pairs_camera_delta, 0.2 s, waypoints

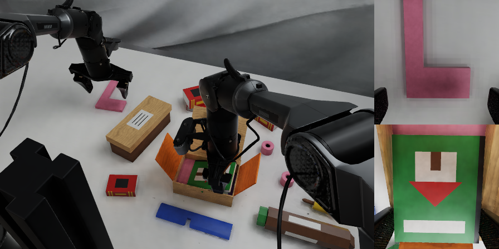R 75 102 683, 8 73 68, 29 -67 69, 79. L -218 -94 870, 3 57 82, 98 16 -15, 95. Camera 616, 0 -70 -72

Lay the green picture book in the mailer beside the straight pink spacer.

R: position x=-2 y=+0 z=+1 rotation rx=+0.1 ry=-0.1 rz=-0.2 grip=-11 | L: position x=+0 y=+0 z=-1 rotation rx=+0.3 ry=+0.2 rz=+0.0 grip=+1
